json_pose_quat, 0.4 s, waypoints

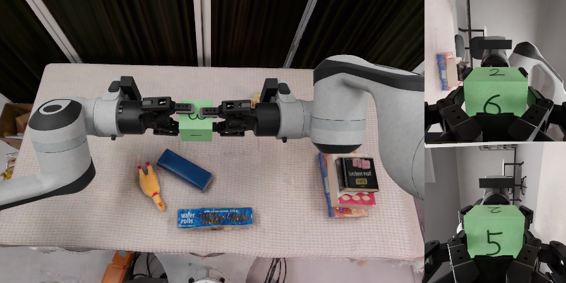R 459 19 281, -7 100 0, 0 0 -100, 63. L 462 49 281, 4 -100 1, 0 1 100, 85. Camera 181 -4 868, 36 1 -93, 6 -100 1
{"right": {"position": [0.459, 0.019, 0.281], "rotation": [0.705, -0.708, -0.024, 0.027], "gripper": 0.063}, "left": {"position": [0.462, 0.049, 0.281], "rotation": [0.710, 0.704, 0.015, 0.013], "gripper": 0.085}}

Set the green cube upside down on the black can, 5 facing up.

{"right": {"position": [0.466, 0.010, 0.280], "rotation": [0.707, -0.707, -0.018, 0.022], "gripper": 0.024}, "left": {"position": [0.463, 0.051, 0.281], "rotation": [0.707, 0.707, 0.019, 0.016]}}
